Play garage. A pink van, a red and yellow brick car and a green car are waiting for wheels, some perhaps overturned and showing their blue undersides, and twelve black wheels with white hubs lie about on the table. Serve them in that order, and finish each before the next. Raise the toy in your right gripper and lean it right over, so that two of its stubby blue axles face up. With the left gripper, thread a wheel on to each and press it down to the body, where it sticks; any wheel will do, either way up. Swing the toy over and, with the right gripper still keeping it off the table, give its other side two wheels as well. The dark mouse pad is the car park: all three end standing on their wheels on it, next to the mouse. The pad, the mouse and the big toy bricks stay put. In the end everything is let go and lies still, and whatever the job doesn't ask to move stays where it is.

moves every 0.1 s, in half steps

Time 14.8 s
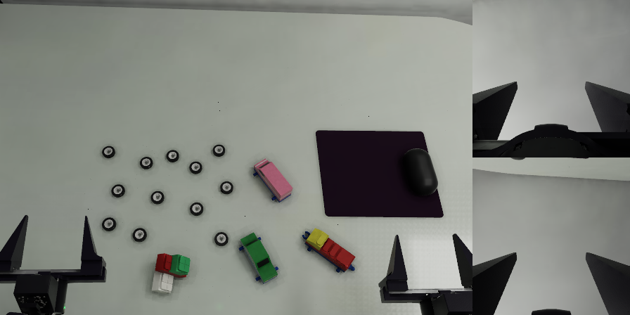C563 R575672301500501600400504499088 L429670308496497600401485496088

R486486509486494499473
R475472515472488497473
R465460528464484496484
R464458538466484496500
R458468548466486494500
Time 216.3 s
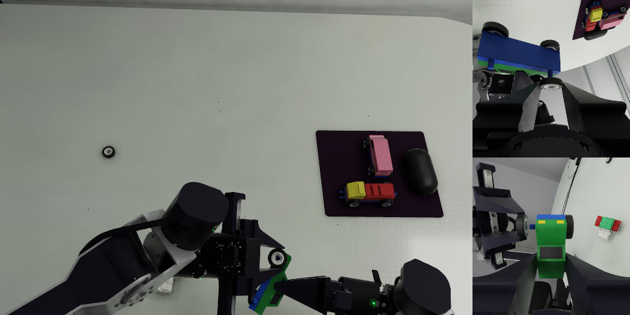C563 R514668283402509518513596523031 L515660288578561512507472596027

R500504502 L496528506
R502504502 L494526506
R502504502 L492522508
R502504502 L492520506
L492514504
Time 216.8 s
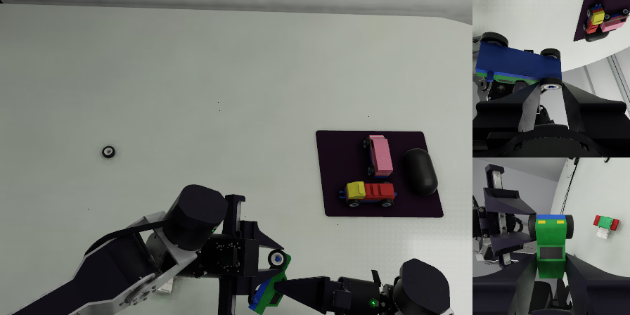C563 R514669283402510518514597522031 L515664289579560512507472596027

L492512504
L496500502
L500490498
L500492498
hold
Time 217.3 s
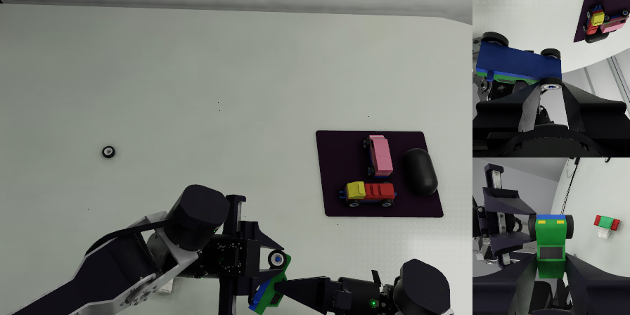C563 R514669283402510518514597522031 L515663289578561512507472596027

hold
hold
hold
hold
L496508502
L494512504
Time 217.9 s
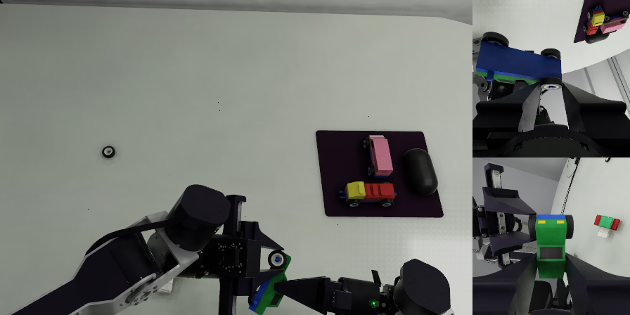C563 R514669283402510518514597522031 L515663289578561512507472596027

L496508504498500498514
L496506504498500498514
L496504504500500500510
R498498498 L500502500
R498498498
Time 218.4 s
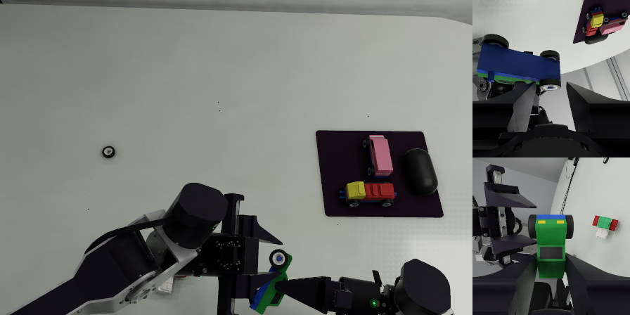C563 R514669283402510519514597522031 L514664290578561512506473596039

R498498498
hold
L474488507
L451474517
L437464527
L440468543502492498500
L443476557502490496500
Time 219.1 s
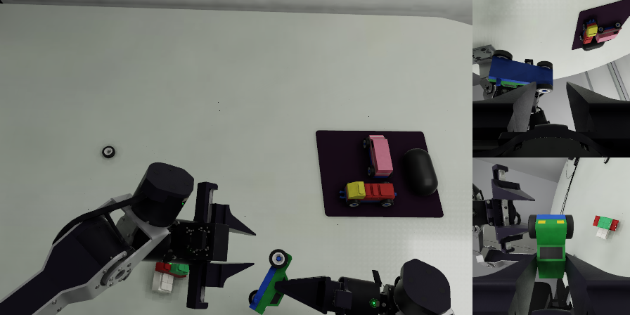C563 R514669283402510519514597522031 L503662294577563510508475596039

L441488565500488498500
L460492546500490498500
L471502552500488498500
L473510560498488500500
L468518576496482502500
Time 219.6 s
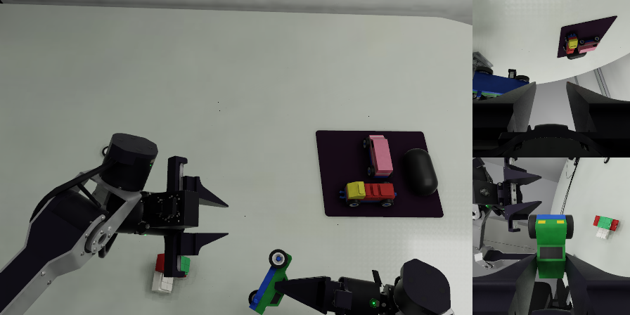C563 R514669283402510519514597522031 L495663304575564515501475597039

L479512555498488500500
L477514553498488500507
L473516562498486500507
L466522572496482500505
L477516551498488498500
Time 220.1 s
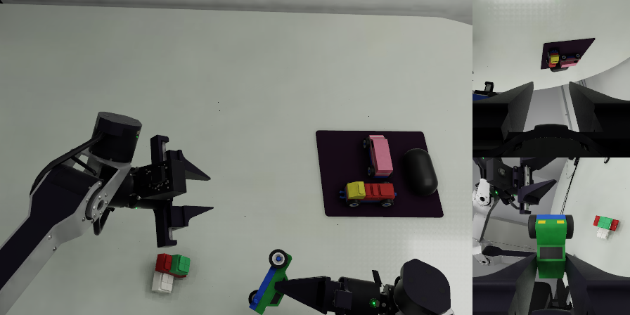C563 R514669283402510519514597522031 L487668318572566522489480597046

L473516550498488500500
L467518556498488500500
L458524568498484500500
L469518550498488500500
L466520546498488500500
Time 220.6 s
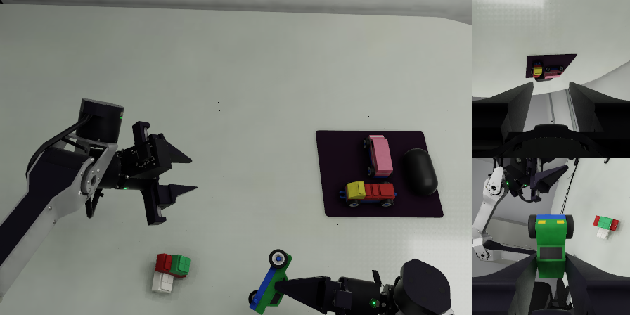C563 R514669283402510519514597522031 L480674328568568527479483596046

L461520550498486498500
L451526561498484498500
L464518544498488500500
L460520542498488500500
L454522546498488500500
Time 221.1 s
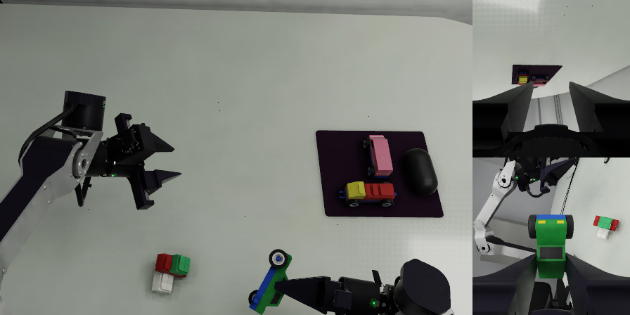C563 R514669283402510519514597522031 L472679336565569530471486595046

L443530553498484500500
L460520540500488498500
L458520534498490498500
L450524539498488498500
L436532545498484498500
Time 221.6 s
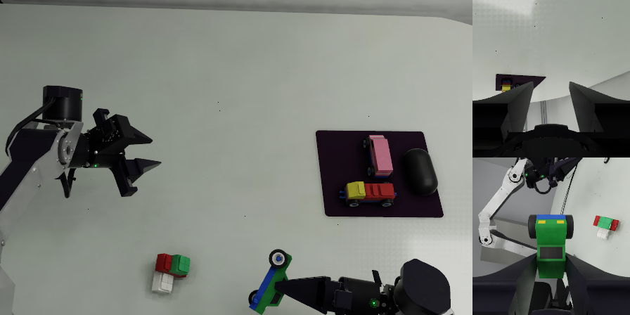C563 R514669283402510519514597522031 L460686346562570535461489591046

L454524532498488498500
L454522530498488498500
L448524533500488498500
L434532538498486500500
L451522527498488500500
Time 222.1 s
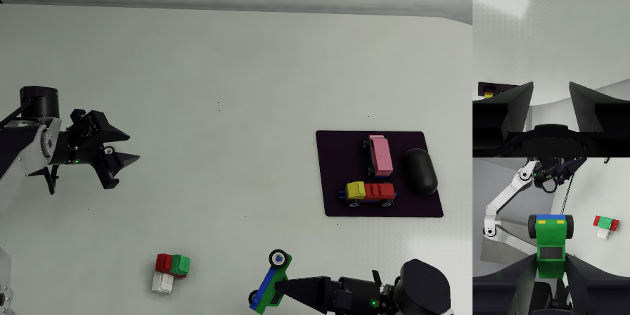C563 R514669283402510519514597522031 L448693351558572538452492587046

L451522525500488498500
L443526525500488498500
L429536528498484498500
L449526521498488498500
L449526519498490498500
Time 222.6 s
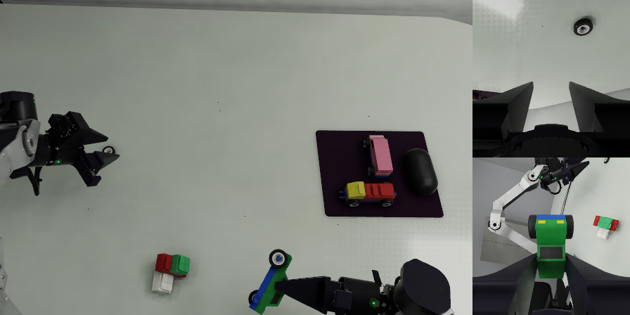C563 R514669283402510519514597522031 L436700355555572542444495582046

L443530519500488498500
L437536519498486498500
L449528515498488498500
L469528514500494498500
L481528515504496500500
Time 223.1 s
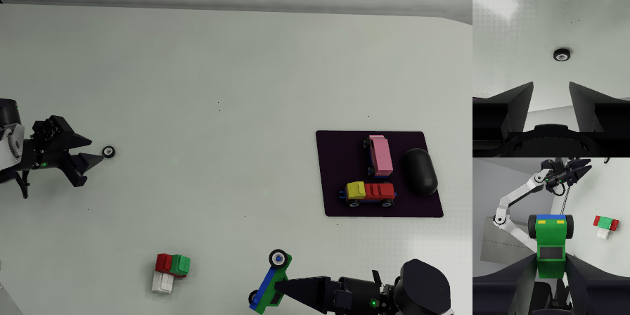C563 R514669283402510519514597522031 L426707358552573544437498578046

L487530515
L491526511500496500500
L492522508
L492516508
L492514508
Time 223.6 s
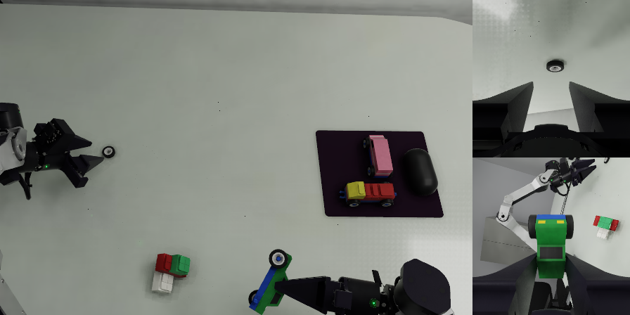C563 R514669283402510519514597522031 L425712359552573545437497577046

L492514508502496498500
L492514508
L492512506
L494508504
L496502504
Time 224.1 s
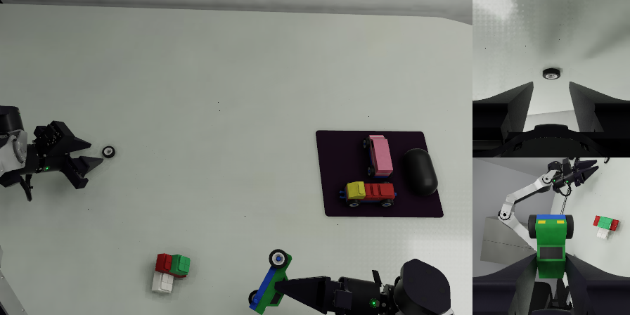C563 R514669283402510519514597522031 L424715360551573546436498577046

L498498506
L498498506
L498498504
L498498504
L498498504
L498498504
L498496504
L498498502
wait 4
L515514513
L529532526
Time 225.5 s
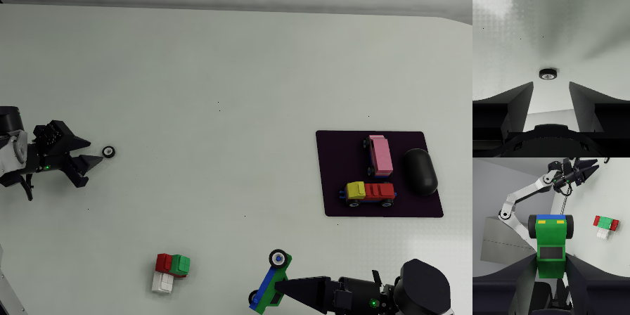C563 R514669283402510519514597522031 L423715361551572547435497576046

L535538524
L533536518
L519522513
L513514509
L506506506500500502468
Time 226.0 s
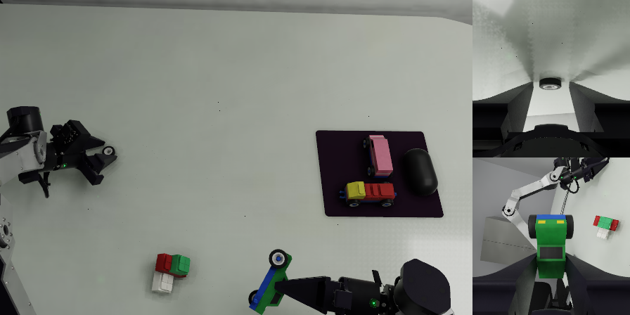C563 R514669283402510519514597522031 L429721365552571547435498576041

L504504502498500502468
L502504500498500502480
L502504500498500502488
L502504500498500502489
L502504500498500502489
L512460497500502502490
L520416495
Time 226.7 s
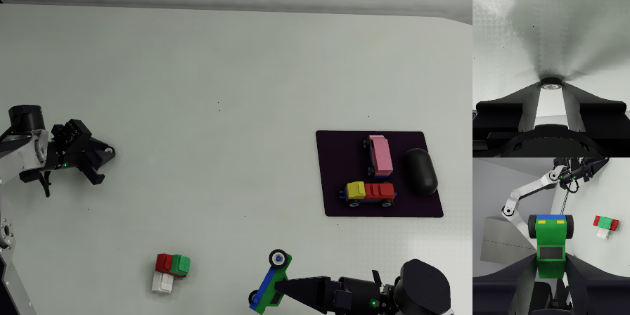C563 R514669283402510519514597522031 L430721365552572545435499576027

L550392489504510502490
L571388488512516503490
L557430487508514504490
L530466494506506502490
L504492500
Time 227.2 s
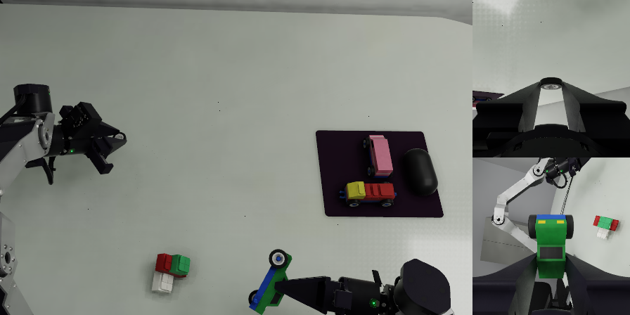C563 R514669283402510519514597522031 L440703363555571544441495581027

hold
hold
hold
L535474482502508502490
L570448466504516504490
L596428451508522502490
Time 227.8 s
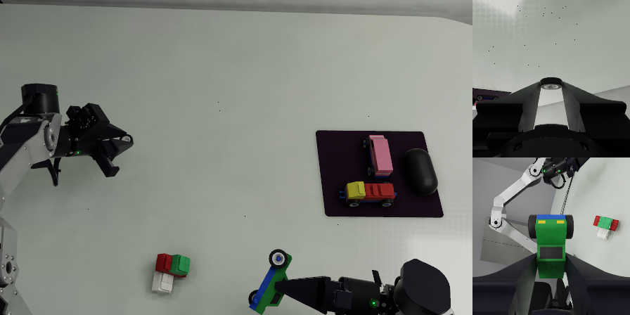C563 R514669283402510519514597522031 L447698359556571542445494584027

L601422445510522501490
L583436446508520502490
L569446448506518502490
L560454453506516502490
L538468468504510502490
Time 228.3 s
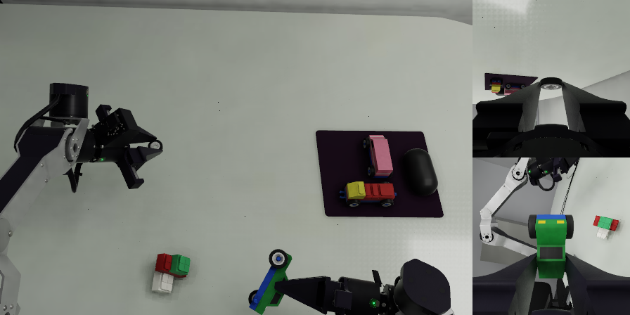C563 R514669283402510519514597522031 L463686349561570537458489590027

L540468464504510500490
L544466456504510500490
L553460445506514500490
L538470462506512500490
L534472458504512500490
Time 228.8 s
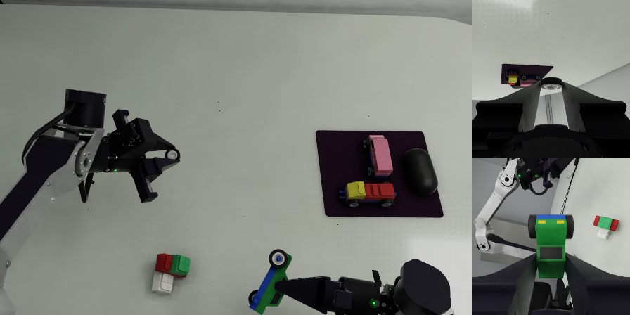C563 R514669283402510519514597522031 L472680340564568535465486593027

L537470448504512500490
L545462438506516500490
L532470456506512500490
L530472454506510500490
L531474444504512500490
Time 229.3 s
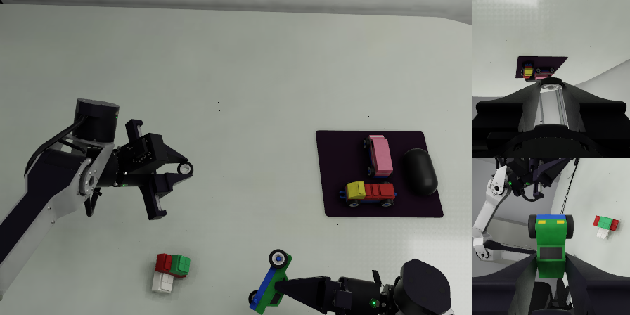C563 R514669283402510519514597522031 L479674330567567531473484595027

L538468430504516500490
L528474452504512500490
L523474449506512500490
L525476439506514498490
L530470424506516498490
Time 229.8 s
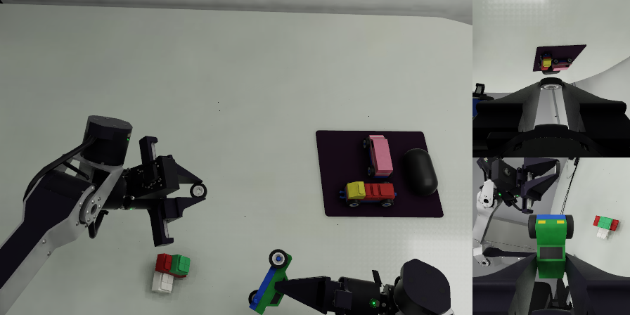C563 R514669283402510519514597522031 L485669317571566526482481597027

L521476447504510498490
L517478445504512498490
L517480435506514500490
L520476421506518498490
L513480445506512498490
